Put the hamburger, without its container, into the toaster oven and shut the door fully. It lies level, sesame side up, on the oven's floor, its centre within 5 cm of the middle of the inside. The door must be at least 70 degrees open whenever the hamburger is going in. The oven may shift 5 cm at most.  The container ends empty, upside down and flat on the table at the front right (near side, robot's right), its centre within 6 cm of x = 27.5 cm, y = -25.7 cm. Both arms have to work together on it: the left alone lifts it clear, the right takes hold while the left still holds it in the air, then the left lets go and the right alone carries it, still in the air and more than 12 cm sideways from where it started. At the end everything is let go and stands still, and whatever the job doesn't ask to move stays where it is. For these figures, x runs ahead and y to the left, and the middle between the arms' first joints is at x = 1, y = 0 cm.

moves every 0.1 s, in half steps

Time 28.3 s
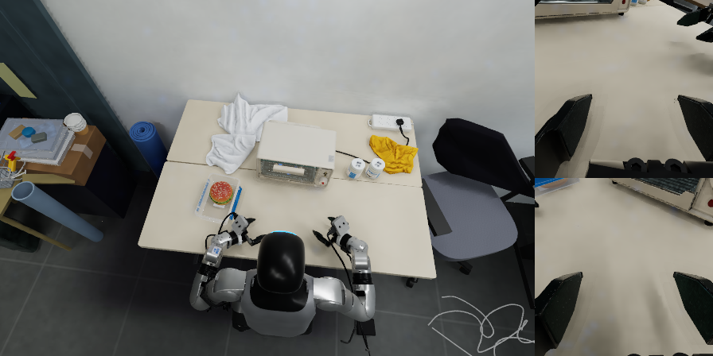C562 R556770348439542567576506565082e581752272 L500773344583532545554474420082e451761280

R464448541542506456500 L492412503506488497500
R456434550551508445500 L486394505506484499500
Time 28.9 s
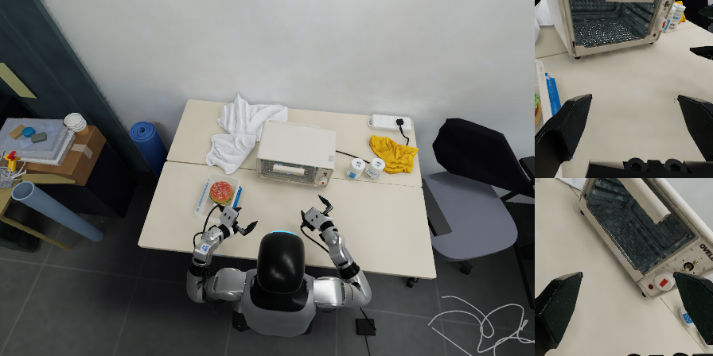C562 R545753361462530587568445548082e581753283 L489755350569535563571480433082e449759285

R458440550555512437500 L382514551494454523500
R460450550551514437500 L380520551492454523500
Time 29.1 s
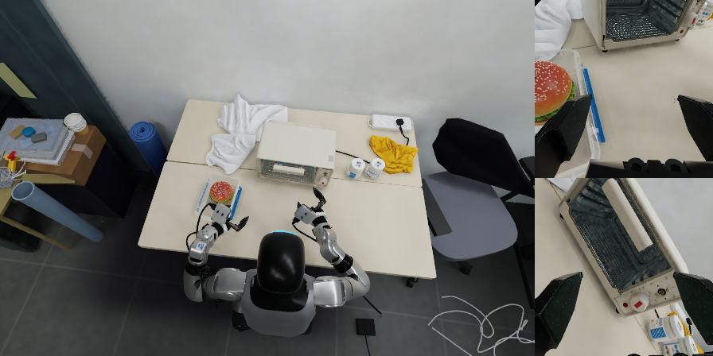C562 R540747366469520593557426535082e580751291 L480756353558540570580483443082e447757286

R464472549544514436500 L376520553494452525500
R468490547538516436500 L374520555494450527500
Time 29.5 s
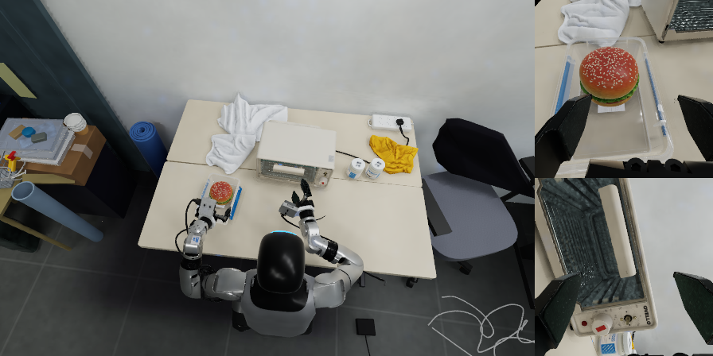C562 R532745376482507598522403511082e574748306 L460761362531550581594494468082e444754288

R481526534519516448500 L451506518499482510500
R486516525517512460500 L473498510501490506500
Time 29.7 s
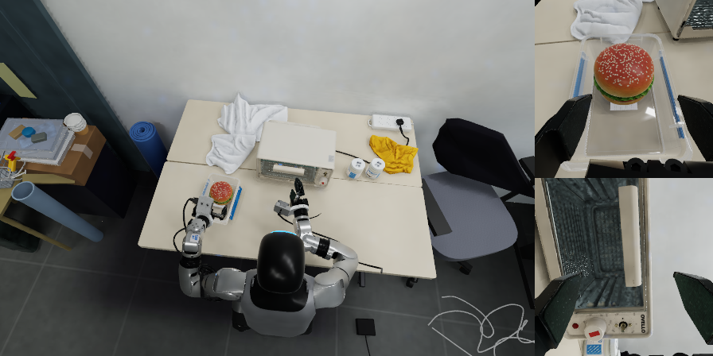C562 R530748378487505599507400506082e570747309 L457761364527552581596495471082e444754289

R497504514512508477500 L486496505502494504500
R497490508509504489500 L488496503
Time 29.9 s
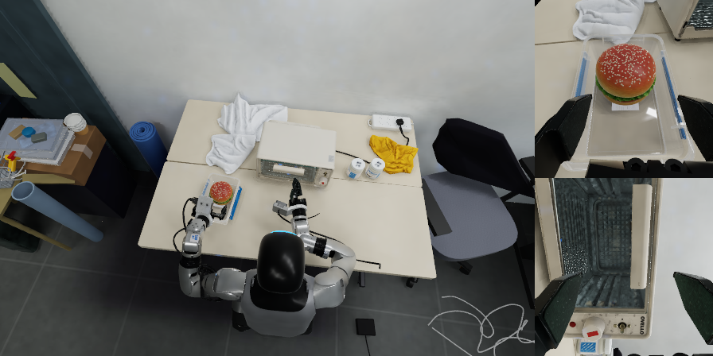C562 R530750379489505599501400505082e569747310 L456761364526552582596496472082e444754289

R500484504508502497500 L488496503e494492499
R496482504508500499500 L490496503
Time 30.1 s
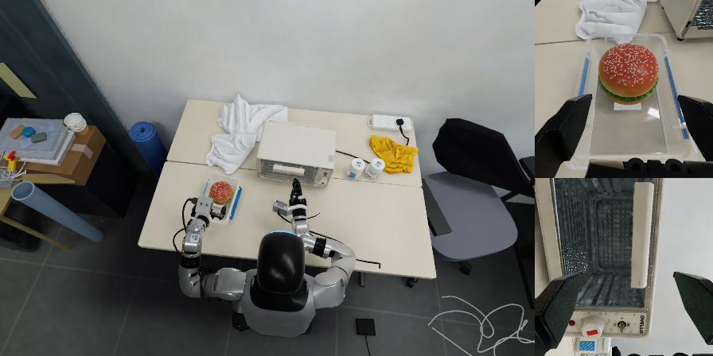C562 R530750379489505599500400505082e569747310 L456761364525552582596497473082e444754289

R496482504508500499500 L492494503
R498482504506500499500 L494494505
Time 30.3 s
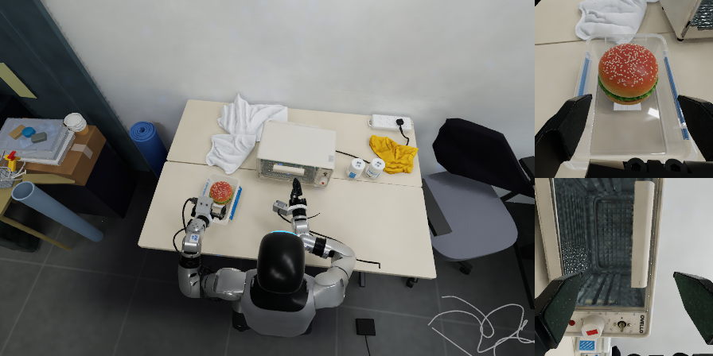C562 R530750380490505599500400505082e569747310 L456761364525552582596497473082e444754288

R496482502506498499500 L492496503
R496480502506500499500 L492496503
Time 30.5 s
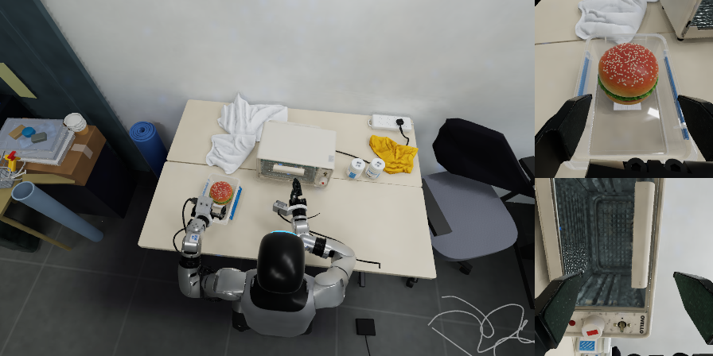C562 R530750379489505599500400505082e569747310 L456761364525552582596496473082e444754288

R496480502508500499500 L492494503
R498480502508500499500 L492496503
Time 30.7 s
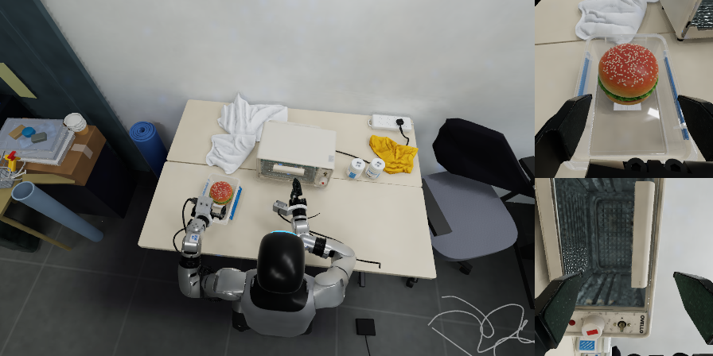C562 R530750379490505599500400505082e569747310 L456761364525552582596496473082e444754288

R496480502508498501500 L492496503
R496482502506500501500 L492496503
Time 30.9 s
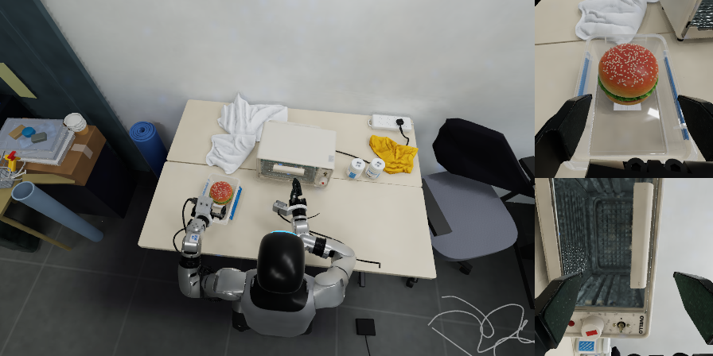C562 R530750379489504599500400505082e569747310 L456761364525551582596496473082e444754288

R498482504506500499500 L492496503
R500482504506500499500 L492494503
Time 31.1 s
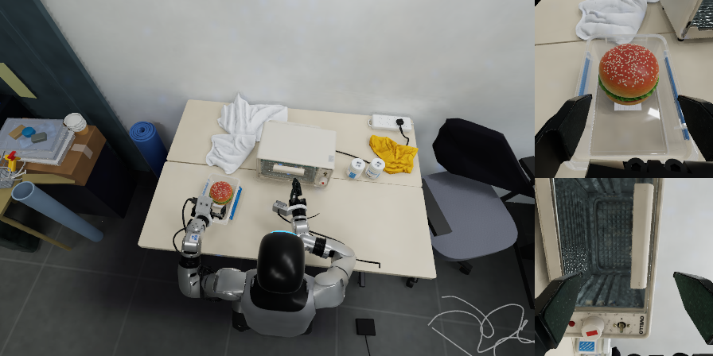C562 R530750379489505599500400505082e569747310 L456761364525552582596497473082e444753288

R498482504506500499500 L494496503
R500482504506500499500 L494496503
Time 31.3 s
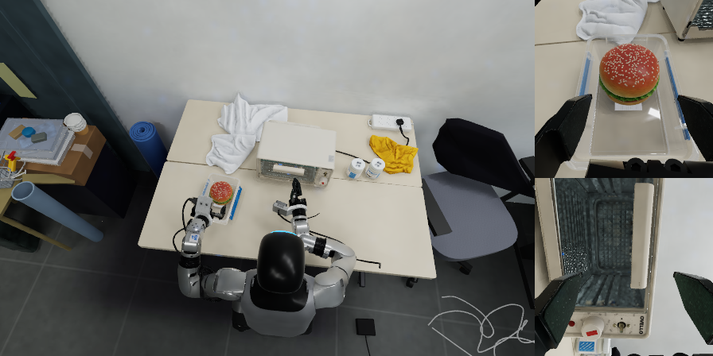C562 R530750379489505599500400505082e569747310 L455761364524552582596497473082e444753288

R498482504506500501500 L496496502
R498482504508500501500 L496496502
R498482504508500501500 L496496502
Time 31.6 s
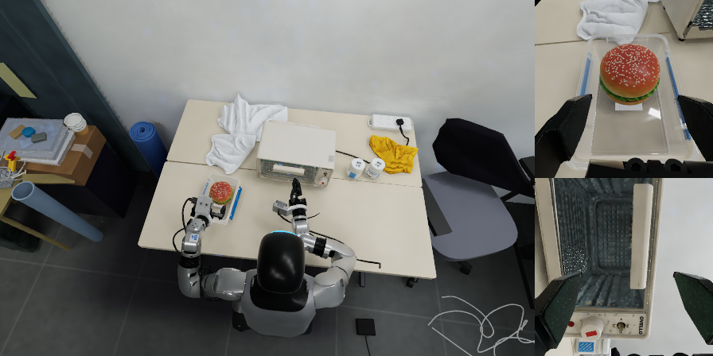C562 R530750379489504599500400504082e569747310 L455761364524552582596497474082e444753288

R500482504506502499500 L496496500
R500484502 L496496500
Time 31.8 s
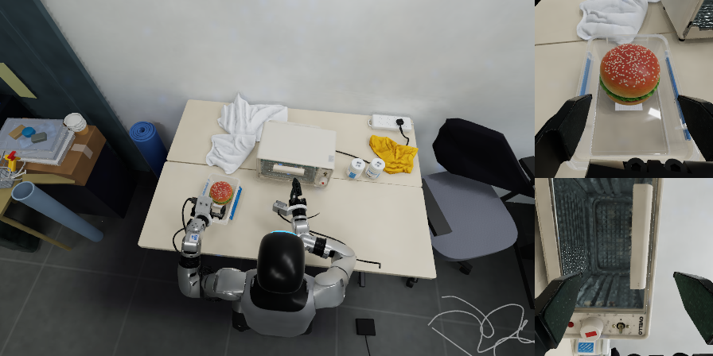C562 R530750379489504599500400504082e569747310 L455761364524552582596497474082e444753288

R498484502 L496496500
R494480503506498501500 L496496500
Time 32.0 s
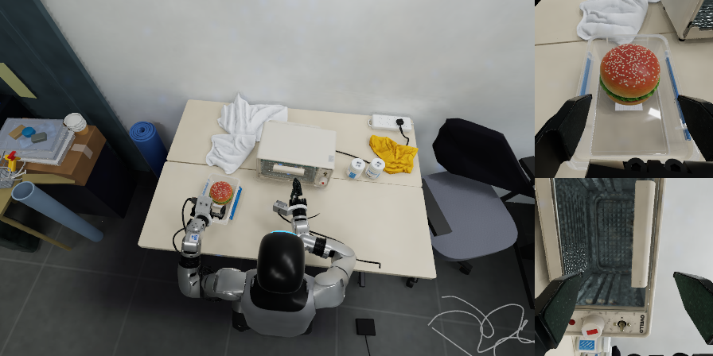C562 R531750379490505599500400505082e569747310 L455761364524552582596497474082e444753288

R494480503508498501500 L496496502
R496480502508498501500
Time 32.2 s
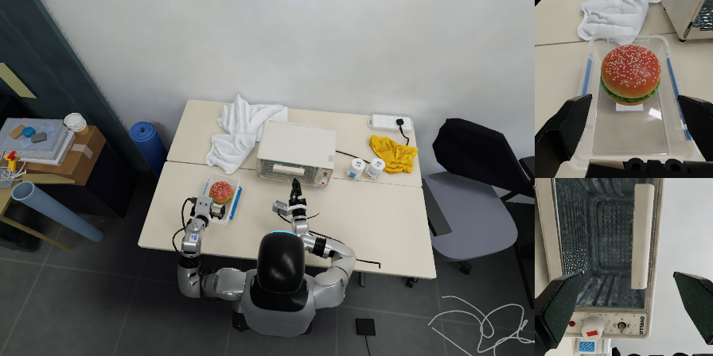C562 R530750379489505599500400505082e569747310 L455761364524551582596497474082e443753288

R500480504508500499500
R500482504506502499500
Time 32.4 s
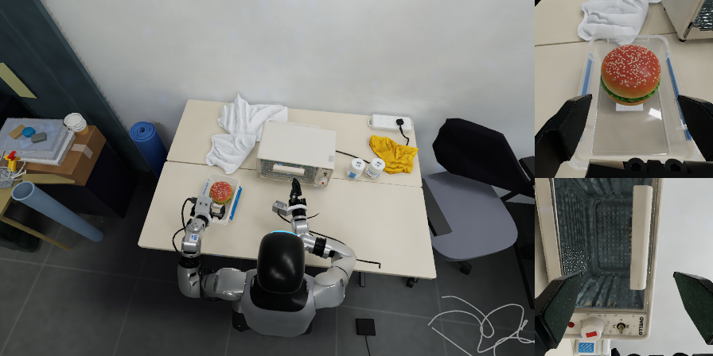C562 R530750379488504599500400504082e569747310 L455761364524551582596497474082e443753288

R502484504506502499500
R500482504506502499500
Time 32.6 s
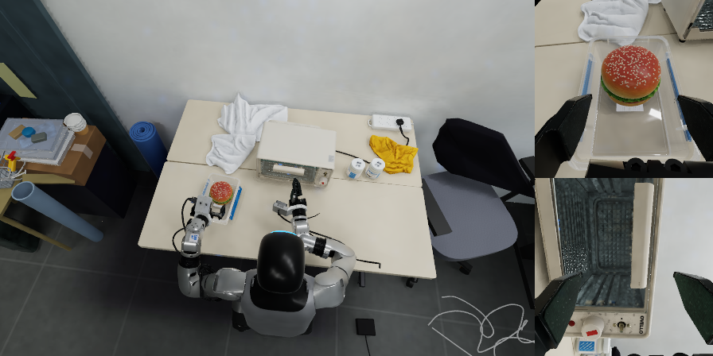C562 R530750379489505599500400505082e569747310 L455761364524551582596497474082e443753289

R498482504506500501500
R498482504506500499500
R499476516508500501494 L503516510492500503500
